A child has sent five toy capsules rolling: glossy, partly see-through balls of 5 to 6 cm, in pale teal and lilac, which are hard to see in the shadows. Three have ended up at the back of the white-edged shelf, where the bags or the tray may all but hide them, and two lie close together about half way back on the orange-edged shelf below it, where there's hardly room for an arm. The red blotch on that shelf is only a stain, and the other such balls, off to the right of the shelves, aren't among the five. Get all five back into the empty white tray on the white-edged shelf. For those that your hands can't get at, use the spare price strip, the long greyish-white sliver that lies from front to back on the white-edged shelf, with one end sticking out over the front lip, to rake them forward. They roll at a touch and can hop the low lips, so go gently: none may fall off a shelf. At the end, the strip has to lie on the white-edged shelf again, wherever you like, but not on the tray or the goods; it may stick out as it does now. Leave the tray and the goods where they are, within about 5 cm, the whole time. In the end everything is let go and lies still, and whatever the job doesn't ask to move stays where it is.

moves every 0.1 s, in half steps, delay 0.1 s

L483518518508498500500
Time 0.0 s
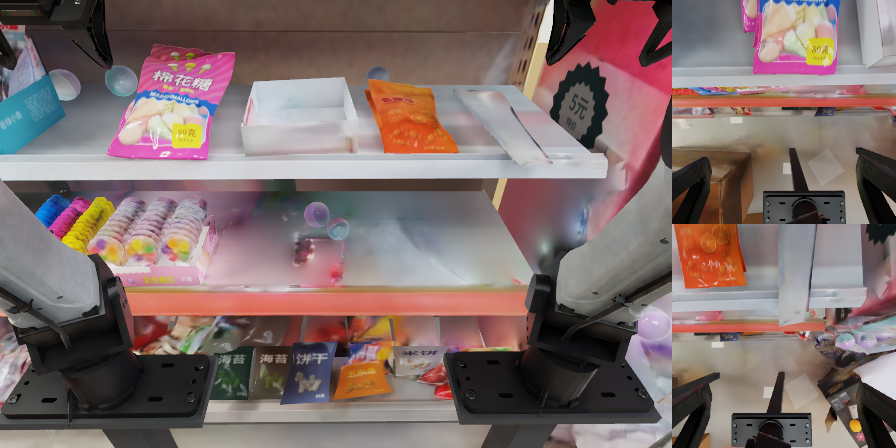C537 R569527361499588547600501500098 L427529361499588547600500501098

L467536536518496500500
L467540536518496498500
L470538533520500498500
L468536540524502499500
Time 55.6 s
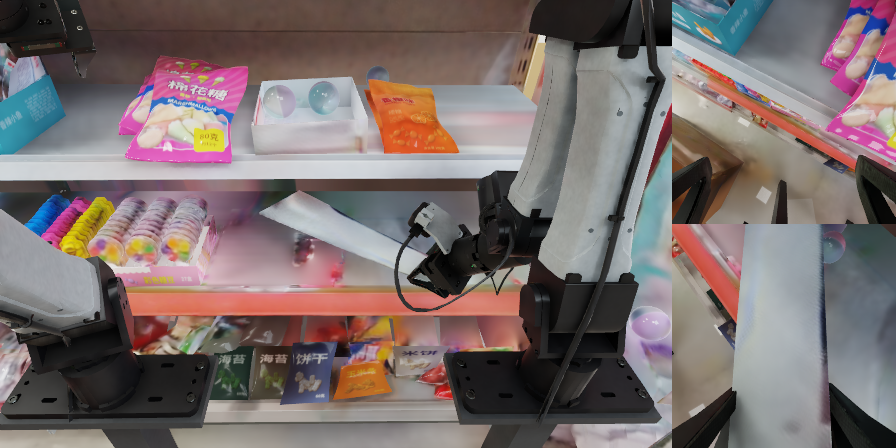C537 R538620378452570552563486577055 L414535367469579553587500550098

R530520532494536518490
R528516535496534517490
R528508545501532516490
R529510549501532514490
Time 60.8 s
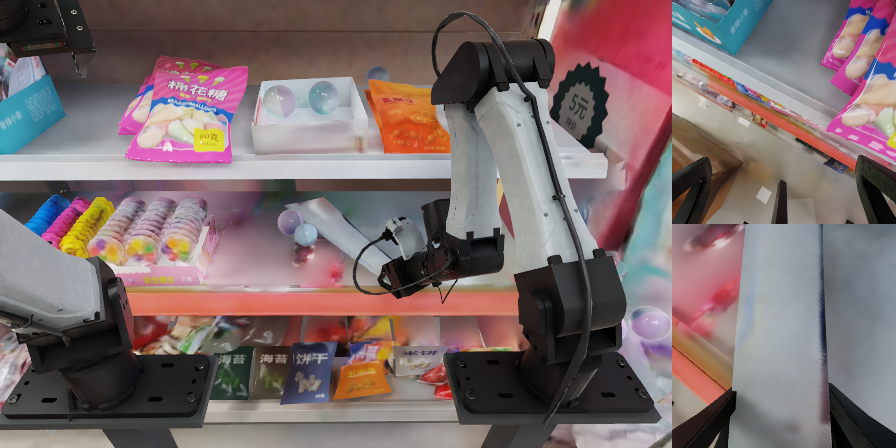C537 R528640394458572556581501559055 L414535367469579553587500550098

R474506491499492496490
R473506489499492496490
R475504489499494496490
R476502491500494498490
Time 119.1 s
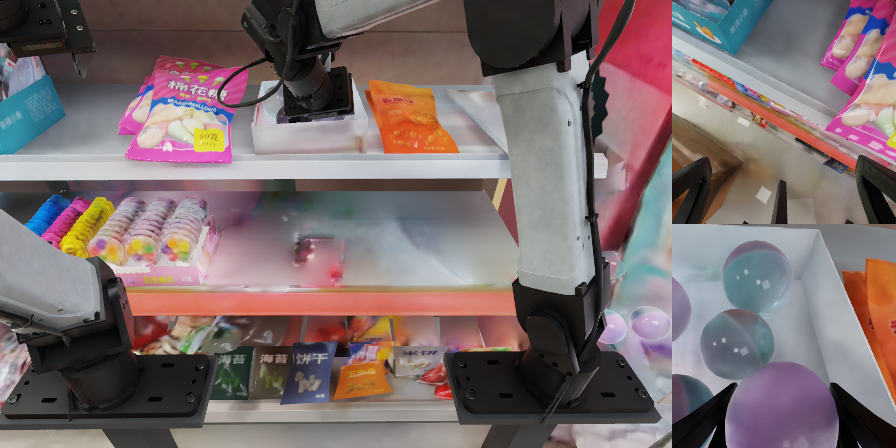C537 R498567420521565573597480490061 L414535367469579553587500550098

R500480502501498504512
R500476502503500503506
R502474502
R504478501
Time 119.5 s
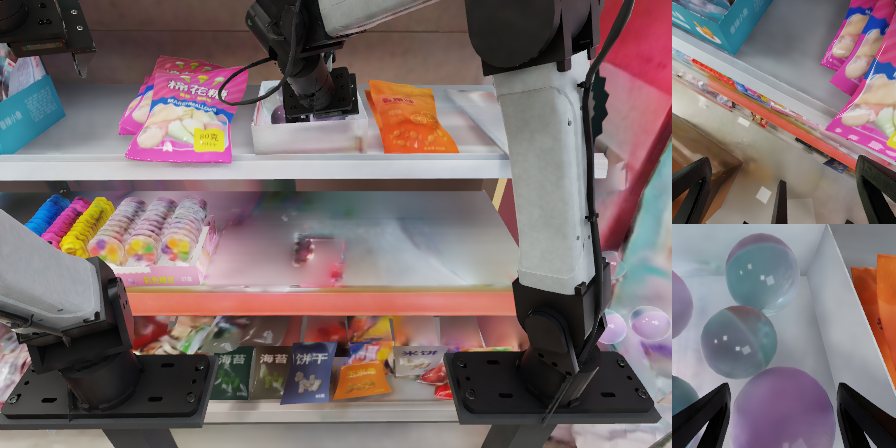C537 R497567420518567572598481493072 L414535367469579553587500550098

R506480499
R506480499
R506480499
R506480501
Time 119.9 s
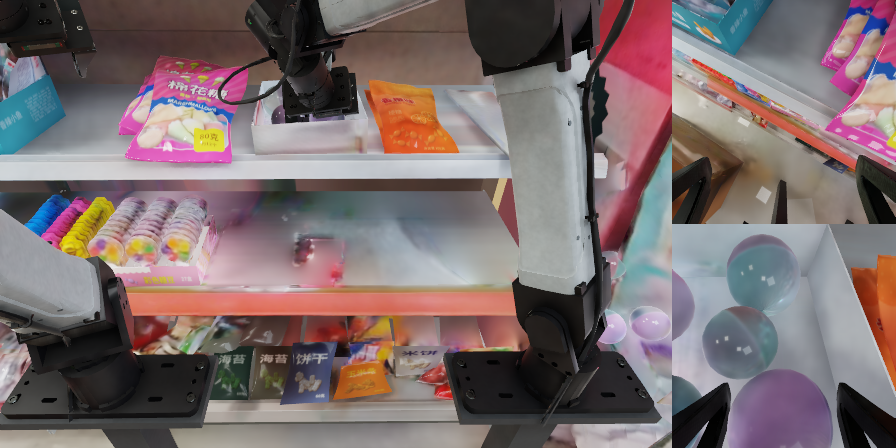C537 R497567420518567572598481493072 L414535367469579553587500550098

R504480501
R504480501
R504482499
R504484499
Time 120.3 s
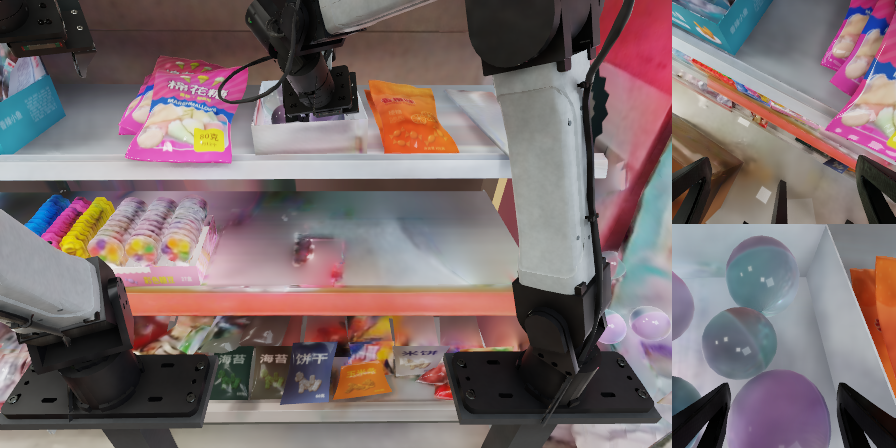C537 R497566420518567572598481493072 L414535367469579553587500550098

R504486499
R504490499
R502496500
hold
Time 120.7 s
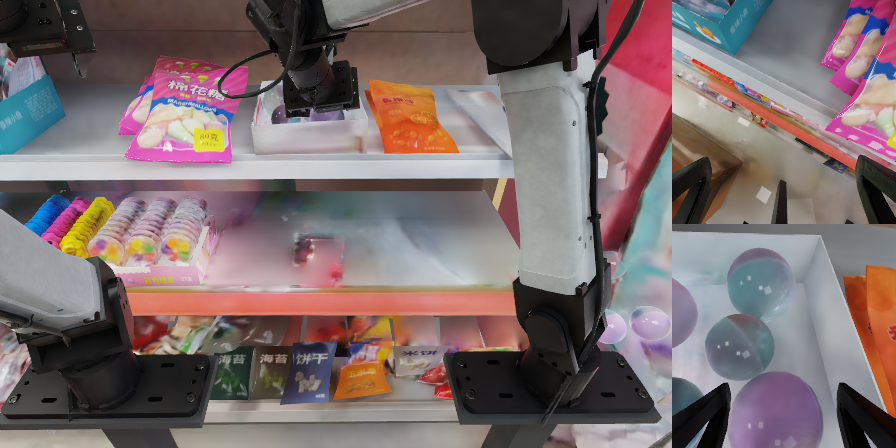C537 R498564420518566573598482492072 L414535367469579553587500550098

hold
hold
R493490495510504500500
R486476493518510500500
R483468489527516502500
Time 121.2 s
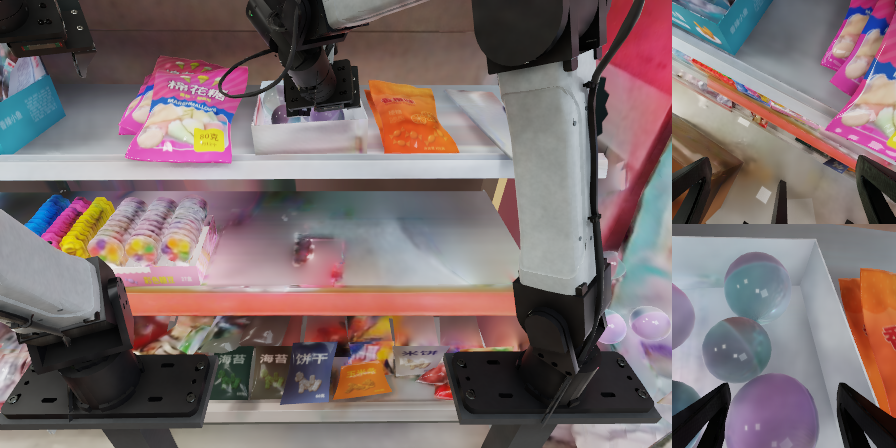C537 R499563421521563575598482489072 L414535367469579553587500550098

R480464482529518504500
R483462477529520504500
R491462475531522503500
R498466472531522503522
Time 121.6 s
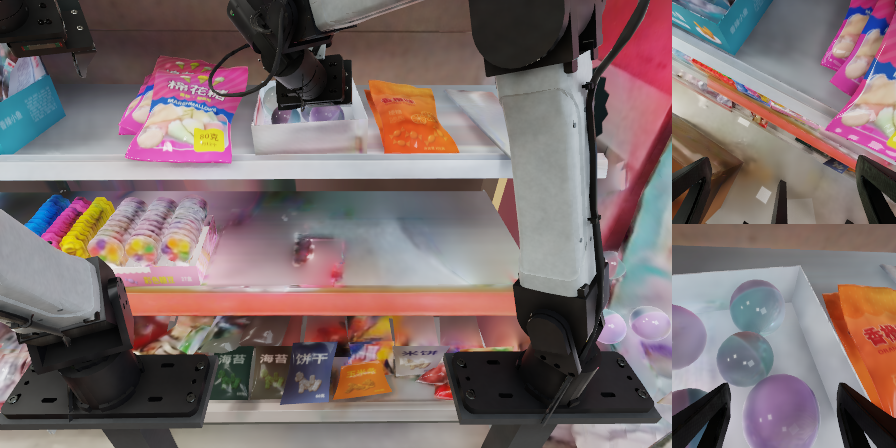C537 R496558419526554580597484479072 L414535367469579553587500550098

R503470467533520501522
R506476460529516502515
R510488453524514499505
R514496450516508500500
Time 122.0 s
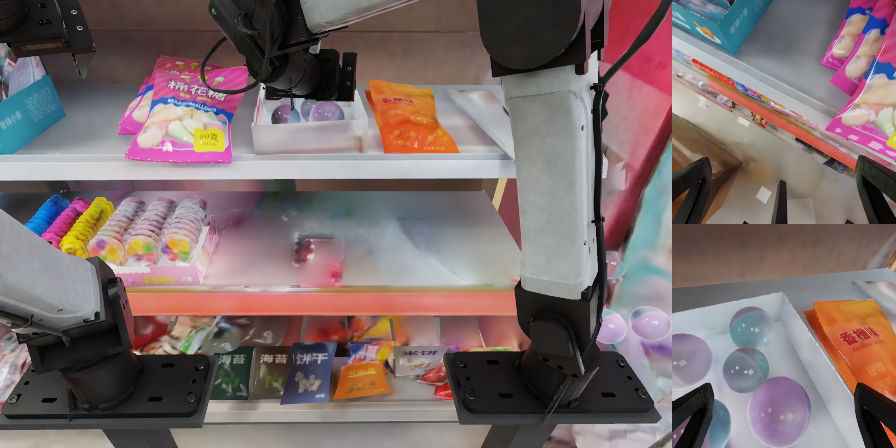C537 R496551414533540585594491468097 L414535367469579553587500550098

R516500450513504501500
R523502444507500503500
R526504441501496504500
R533512437491490504500
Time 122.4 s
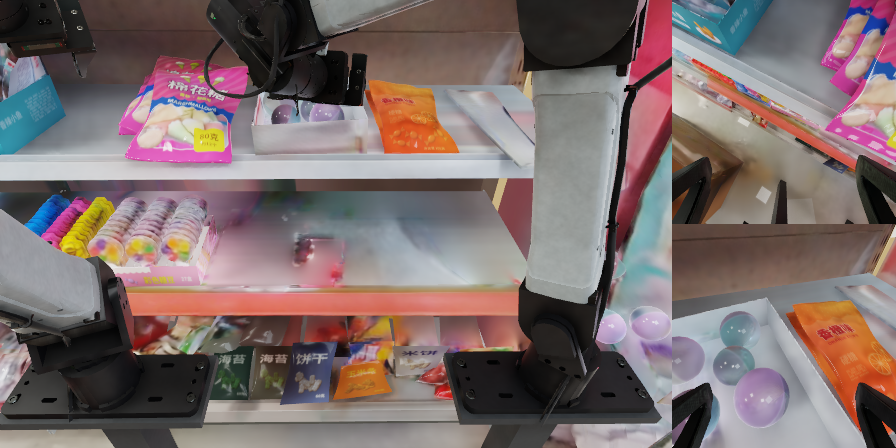C537 R500548406534536587594495466097 L414535367469579553587500550098

R539518434482486502500
R543524433474480504500
R543530435468476505500
R544532437466474505500
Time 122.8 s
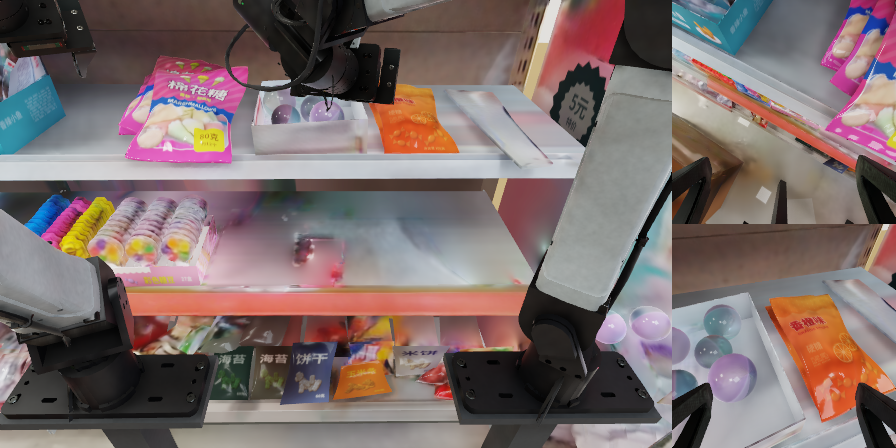C537 R510545397527543586596497471097 L414535367469579553587500550098

R544534439464472502500
R548534440463470500500
R548532440463468500500
R546528439465466497500
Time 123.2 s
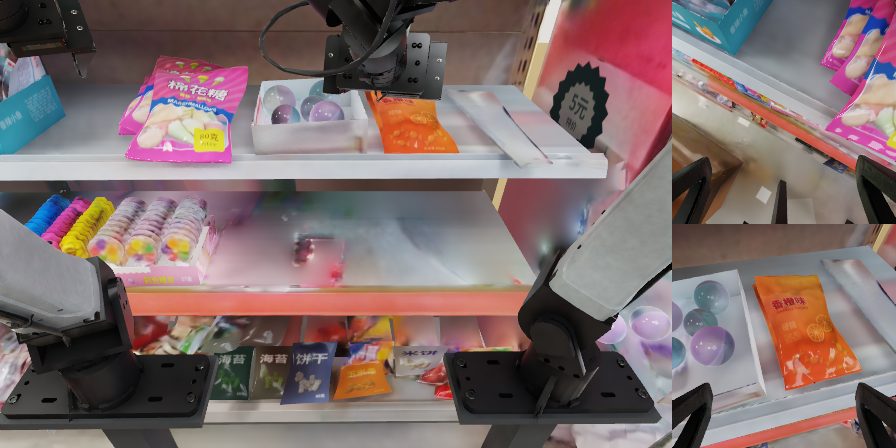C537 R519543388517553583598498480097 L414535367469579553587500550098

R544524439465466497500
R523530456471472496500
R516526460473472498500
R516524462472472496500
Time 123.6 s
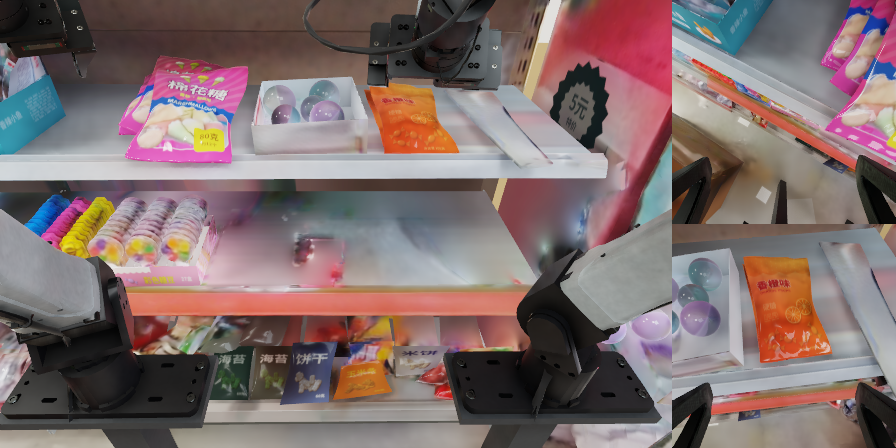C537 R530540379507563577600499492097 L414535367469579553587500550098

R521514463477474497500
R505508474484478500500
R498508480486480501500
R498508482486482501500
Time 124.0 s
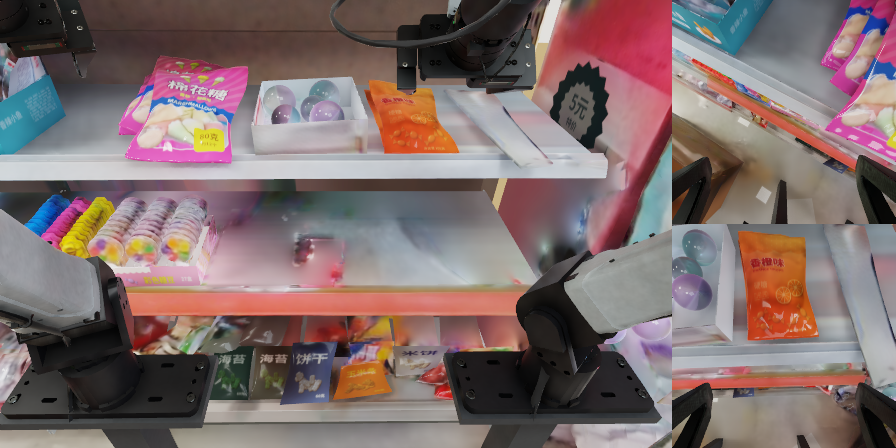C537 R535540374502568573600498499097 L414535367469579553587500550098

R500506482486484501500
R497502484488484503500
R494504489490484502500
R494506489490486500500
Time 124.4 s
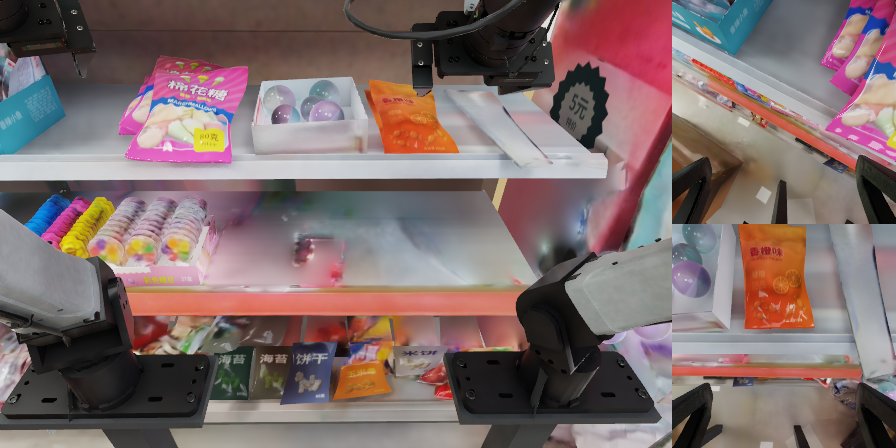C537 R538539371499571570600499503097 L414535367469579553587500550098

R495506489490486500500
R495504489490488500500
R494504491492488502500
R487506497494488501500
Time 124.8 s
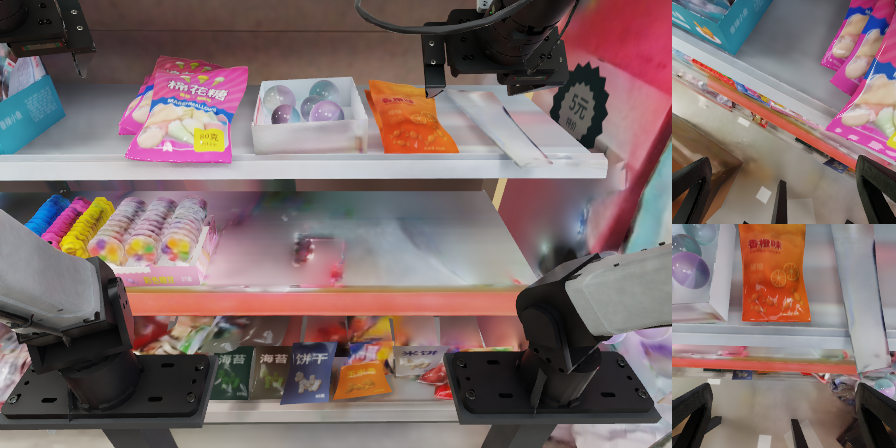C537 R540539369498573568600498505097 L414535367469579553587500550098

R485508499494490501500
R484510501492492500500
R486512503492492500500
R486510503494494501500
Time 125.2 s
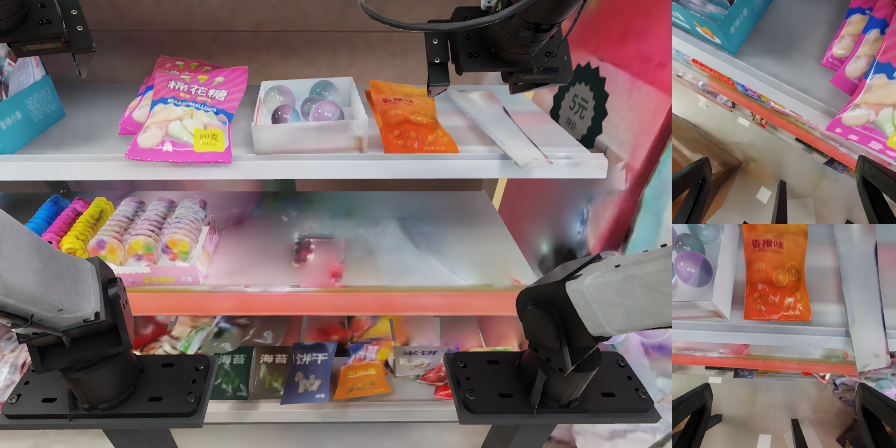C537 R540538369496573568600499507097 L414535367469579553587500550098

R488508501496494501500
R490508502
R492506502
R495504503
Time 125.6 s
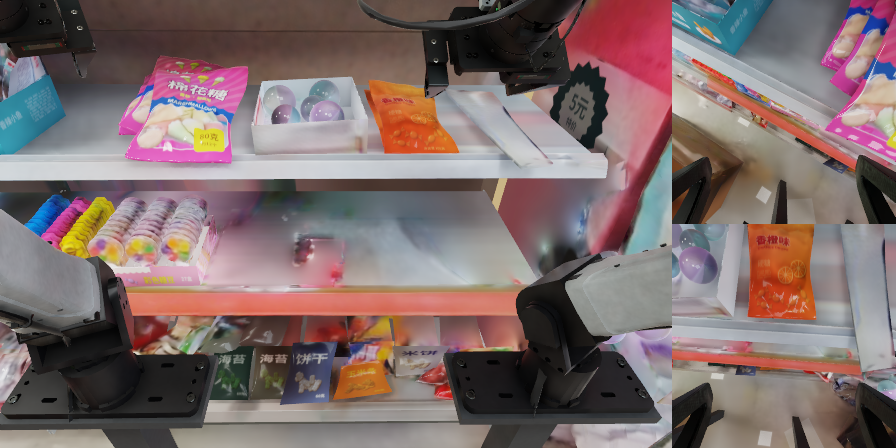C537 R539539368494574567600500509097 L414535367469579553587500550098

R496502501
hold
hold
hold
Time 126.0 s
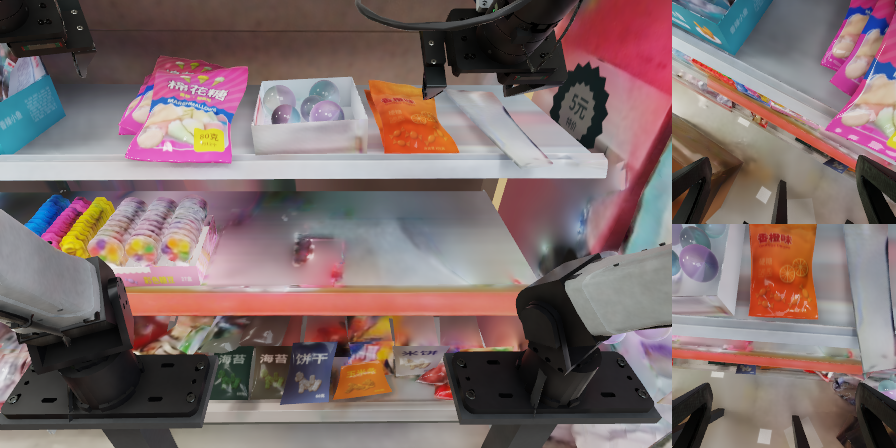C537 R539539369494574567600500510097 L414535367469579553587500550098

hold
hold
hold
hold
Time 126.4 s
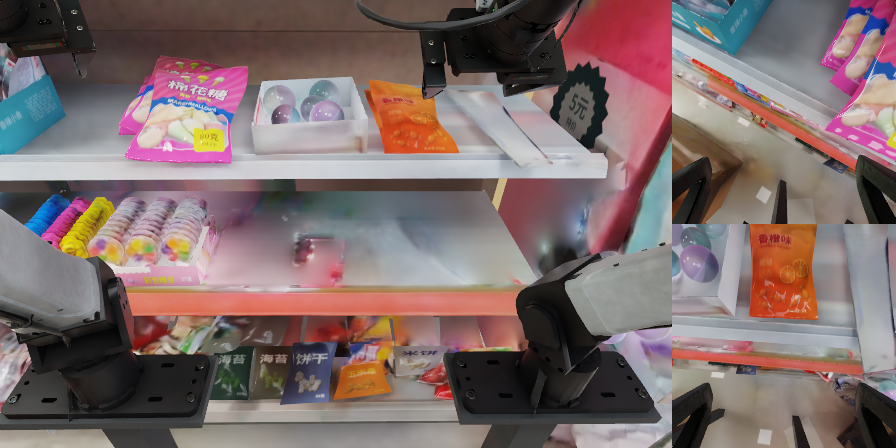C537 R539539369494574567600500510097 L414535367469579553587500550098

hold
hold
hold
hold
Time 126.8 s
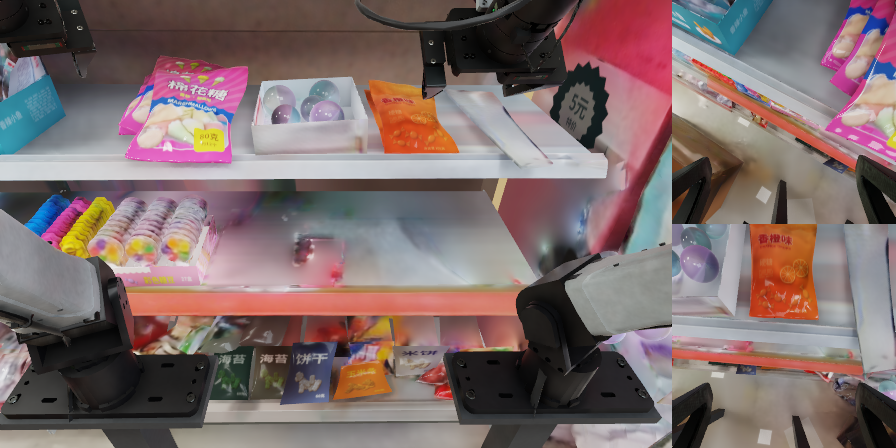C537 R539539369494574567600500510097 L414535367469579553587500550098

hold
hold
hold
hold
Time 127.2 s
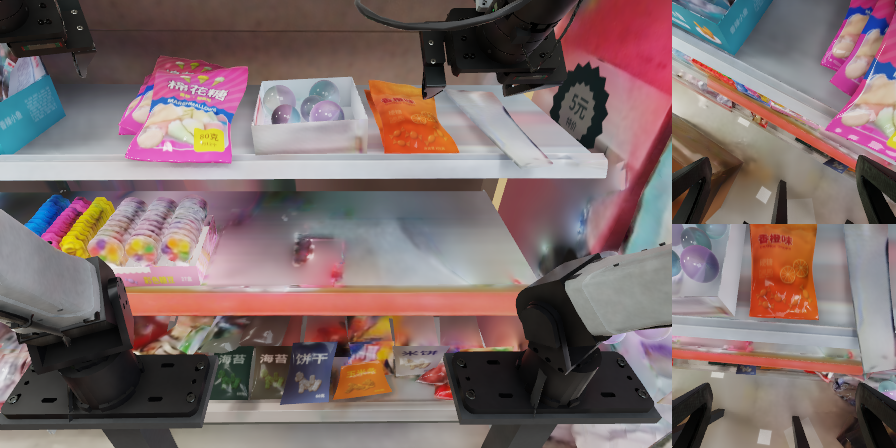C537 R539539369494574567600500510097 L414535367469579553587500550098

done
